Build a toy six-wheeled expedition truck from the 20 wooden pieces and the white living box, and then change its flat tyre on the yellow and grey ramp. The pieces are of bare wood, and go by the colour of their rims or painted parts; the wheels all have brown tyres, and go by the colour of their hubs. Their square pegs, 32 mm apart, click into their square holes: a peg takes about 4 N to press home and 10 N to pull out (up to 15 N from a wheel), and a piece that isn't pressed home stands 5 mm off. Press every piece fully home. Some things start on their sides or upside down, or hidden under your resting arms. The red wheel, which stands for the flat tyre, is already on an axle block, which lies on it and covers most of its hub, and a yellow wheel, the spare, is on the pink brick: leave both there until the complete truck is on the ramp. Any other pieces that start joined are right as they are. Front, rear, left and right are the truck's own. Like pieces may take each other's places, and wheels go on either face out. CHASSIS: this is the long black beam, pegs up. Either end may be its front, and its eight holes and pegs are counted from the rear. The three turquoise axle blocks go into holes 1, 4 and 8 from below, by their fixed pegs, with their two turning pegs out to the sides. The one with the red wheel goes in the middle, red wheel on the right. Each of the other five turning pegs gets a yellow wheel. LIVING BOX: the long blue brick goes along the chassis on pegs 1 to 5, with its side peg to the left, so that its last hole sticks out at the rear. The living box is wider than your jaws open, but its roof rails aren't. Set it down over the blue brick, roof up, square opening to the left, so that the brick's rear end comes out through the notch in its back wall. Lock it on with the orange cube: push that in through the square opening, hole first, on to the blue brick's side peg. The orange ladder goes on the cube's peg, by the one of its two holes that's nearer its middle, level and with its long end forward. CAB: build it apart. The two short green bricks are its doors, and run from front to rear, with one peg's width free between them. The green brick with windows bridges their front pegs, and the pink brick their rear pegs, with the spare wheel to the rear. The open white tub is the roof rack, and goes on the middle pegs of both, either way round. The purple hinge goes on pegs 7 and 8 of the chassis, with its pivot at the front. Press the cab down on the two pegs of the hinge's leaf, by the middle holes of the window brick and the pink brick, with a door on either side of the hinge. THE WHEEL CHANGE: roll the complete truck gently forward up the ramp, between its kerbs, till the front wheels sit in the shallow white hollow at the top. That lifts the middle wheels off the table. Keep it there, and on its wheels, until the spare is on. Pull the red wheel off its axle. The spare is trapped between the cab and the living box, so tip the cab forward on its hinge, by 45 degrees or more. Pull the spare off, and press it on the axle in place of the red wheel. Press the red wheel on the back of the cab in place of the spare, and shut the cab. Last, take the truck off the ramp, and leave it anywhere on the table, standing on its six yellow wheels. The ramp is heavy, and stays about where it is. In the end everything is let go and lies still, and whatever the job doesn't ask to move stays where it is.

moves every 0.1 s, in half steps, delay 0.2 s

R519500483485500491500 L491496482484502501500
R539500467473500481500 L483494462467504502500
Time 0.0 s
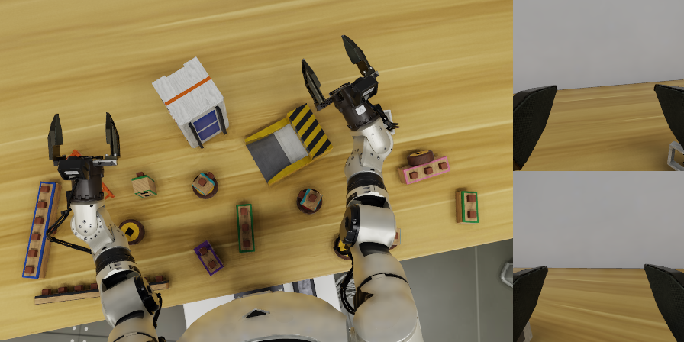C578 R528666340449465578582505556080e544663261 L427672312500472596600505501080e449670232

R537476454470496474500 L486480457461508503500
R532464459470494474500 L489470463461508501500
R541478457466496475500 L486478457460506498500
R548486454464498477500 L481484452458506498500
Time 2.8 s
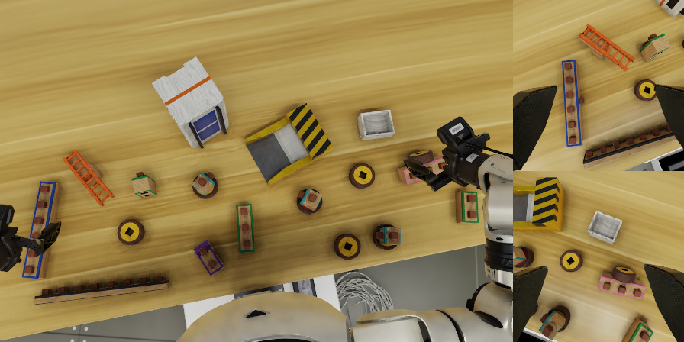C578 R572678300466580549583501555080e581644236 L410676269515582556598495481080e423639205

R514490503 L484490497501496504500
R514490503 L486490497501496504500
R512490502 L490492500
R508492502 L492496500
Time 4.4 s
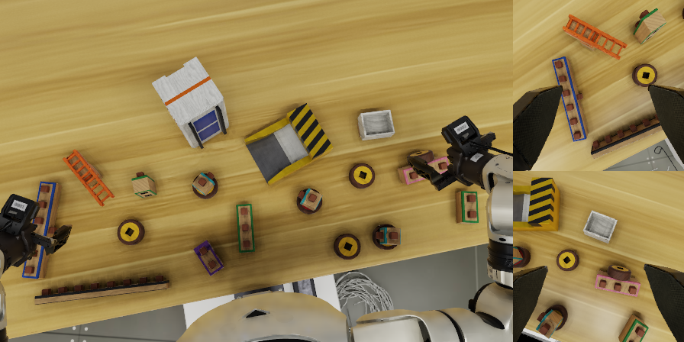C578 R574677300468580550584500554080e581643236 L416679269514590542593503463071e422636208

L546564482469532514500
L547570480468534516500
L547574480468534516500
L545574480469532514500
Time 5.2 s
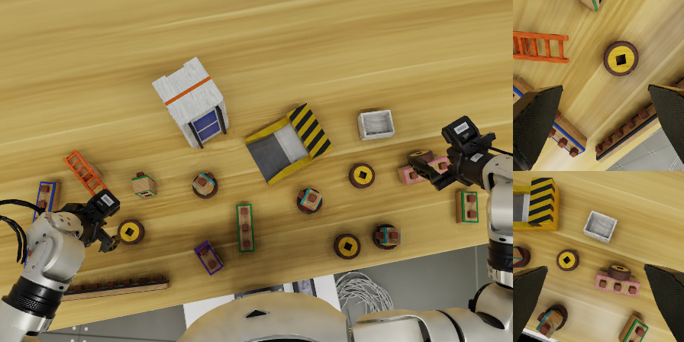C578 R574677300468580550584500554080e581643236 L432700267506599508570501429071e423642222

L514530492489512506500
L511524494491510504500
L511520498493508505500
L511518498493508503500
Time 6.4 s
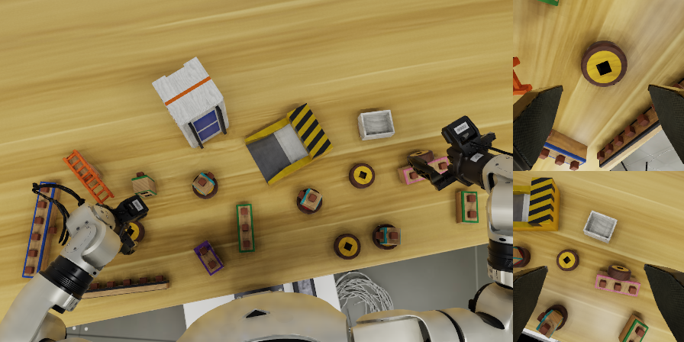C578 R574677300468580550584500554080e581643236 L436709265500600496561497421071e425647229

hold
hold
hold
hold
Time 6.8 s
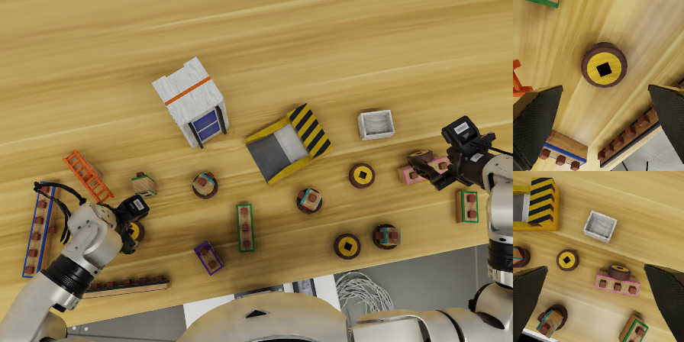C578 R574677300468580550584500554080e581643236 L437709265500600496561497421071e426647229

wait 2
L498522500502502500500
L498540500
L494540499
L492534500
L494532499
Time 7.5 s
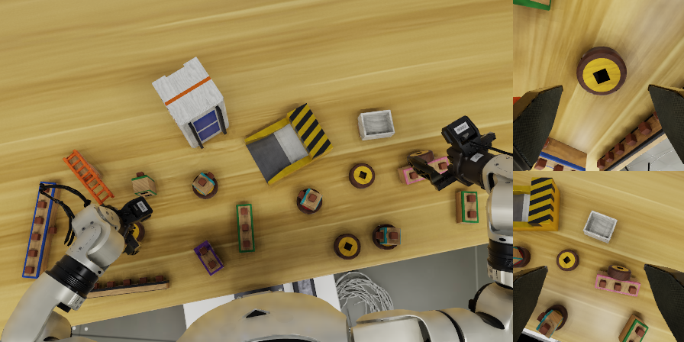C578 R574677300468580550584500554080e581643236 L437713265500600496560497420071e427650229

L496530497
L494520497
L494516497
L496518497
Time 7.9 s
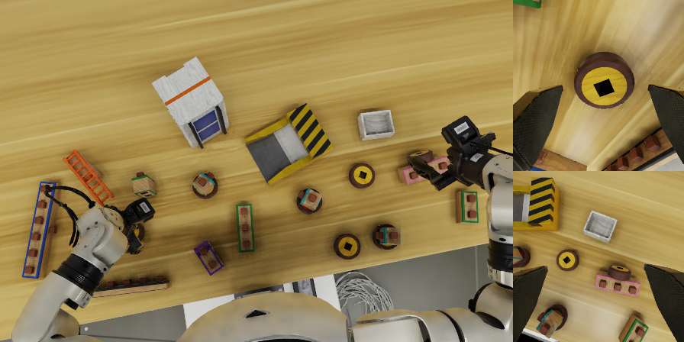C578 R574677300468580550584500554080e581643236 L437718265500600496560497420071e428652229

L497520495
L497520495
L497520495
L497514495
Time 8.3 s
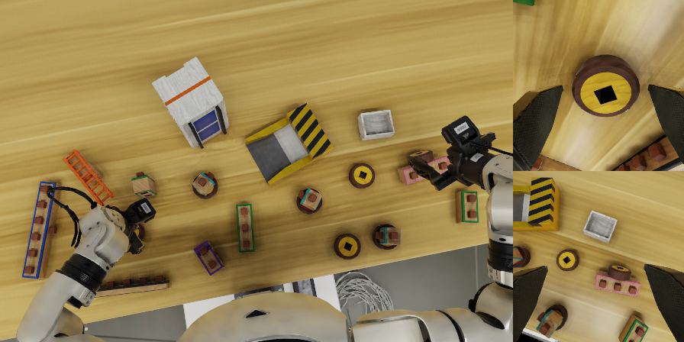C578 R574677300468580550584500554080e581643236 L437721265500600497560497420071e429653229

L497508495
L496504497
L497504495
L499504496
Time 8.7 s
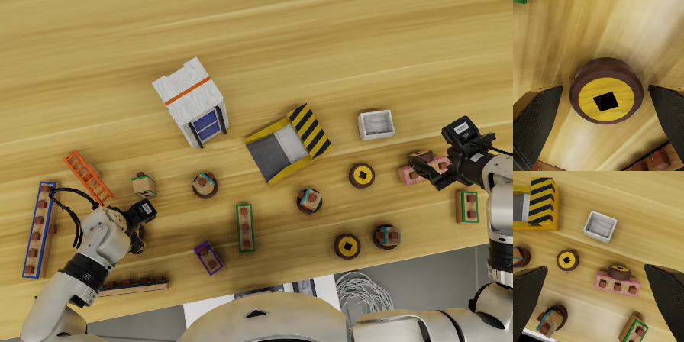C578 R574677300468580550584500554080e581643236 L437722265500600497560497420071e429654229

L498502498
hold
L498502498
hold
L500502498500500498460
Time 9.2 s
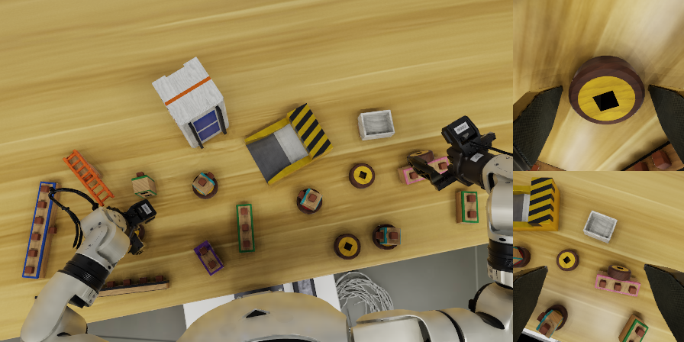C578 R574677300468580550584500554080e581643236 L437722265500600496560497420071e429654229

L500500498500500498460
L500500500502500500460
L500500498500498500460
L498500498500498500460
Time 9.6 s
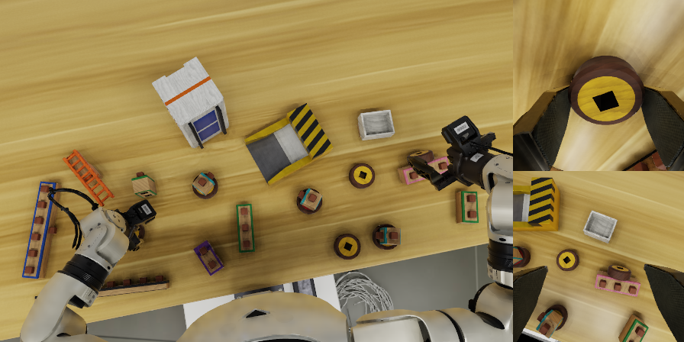C578 R574677300468580550584500554080e581643236 L437722265500600496560497420052e429654229

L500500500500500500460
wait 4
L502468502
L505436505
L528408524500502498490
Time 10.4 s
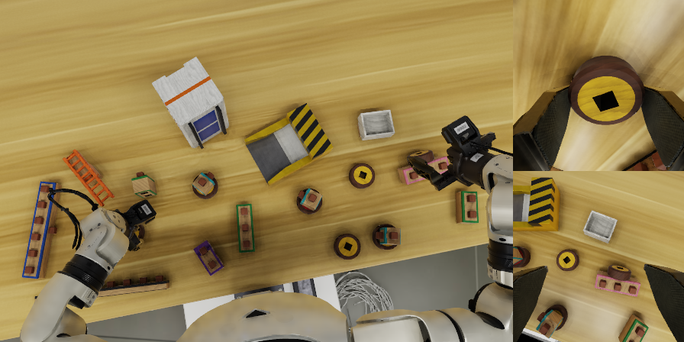C578 R574677300468580550584500554080e581643236 L436721265499600497560498420052e429653230

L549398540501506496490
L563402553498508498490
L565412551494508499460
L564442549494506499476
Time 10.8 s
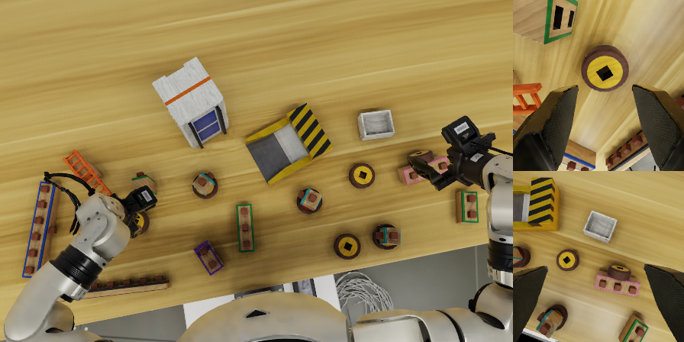C578 R574677300468580550584500554080e581643236 L442704273499600499557500418025e429647236

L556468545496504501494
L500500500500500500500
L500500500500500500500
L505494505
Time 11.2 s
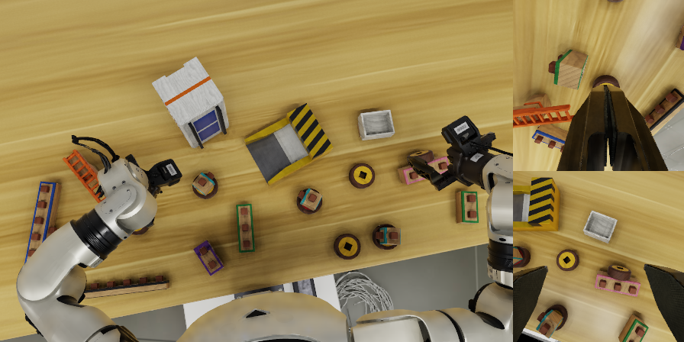C578 R574677300468580550584500554080e581643236 L452697279500600496553497416000e433643246

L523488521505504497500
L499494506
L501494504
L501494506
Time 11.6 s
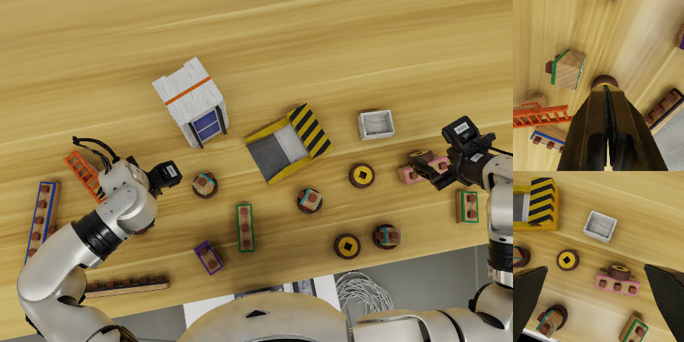C578 R574677300468580550584500554080e581643236 L452697279500600496553497415000e433643246

L503494507
L501494506
L501496504
L501496504
hold
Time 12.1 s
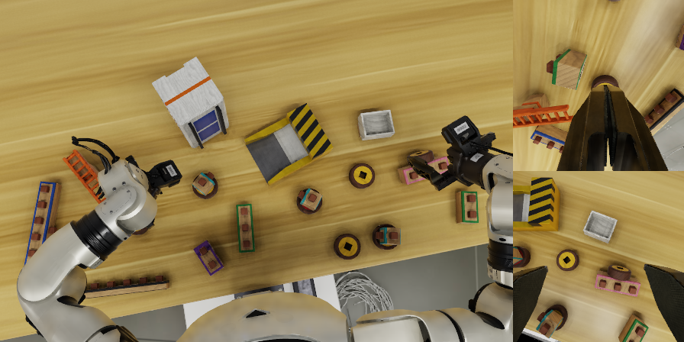C578 R574677300468580550584500554080e581643236 L452697279501600497553497416000e433643246

hold
hold
hold
L476480485500504500540
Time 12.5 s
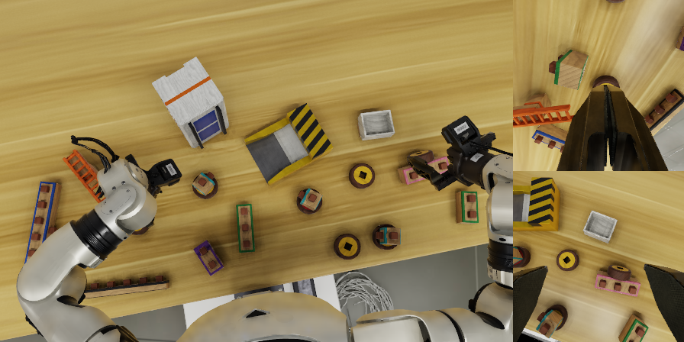C578 R574677300468580550584500554080e581643236 L452696280500600497553498416000e432642245

L452460473500508500540
L452492466500512500540
L473532468498514498539
L480552476498512498525
L485530491502506498510
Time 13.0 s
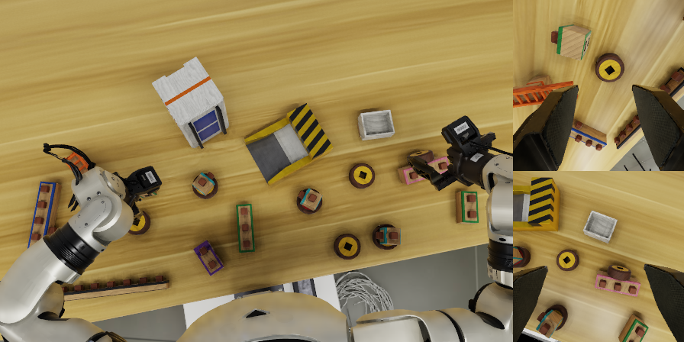C578 R574677300468580550584500554080e581643236 L444695274500600496550497414060e427640239

L487526495
L489528494502502500500
L487532491
L489526494
